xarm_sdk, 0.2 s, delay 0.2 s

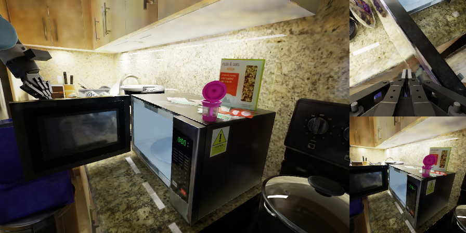R 455 269 272, 37 -30 -88, -63 -77 0, 1. Camera 325 -457 403, 71 65 -27, 69 -73 5
arm.set_servo_cartesian([455.2, 269.0, 272.3, -179.9, -28.5, -39.4])
arm.set_gripper_position(13)

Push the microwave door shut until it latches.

arm.set_servo_cartesian([449.5, 226.4, 269.9, -179.7, -30.9, -37.9])
arm.set_gripper_position(0)
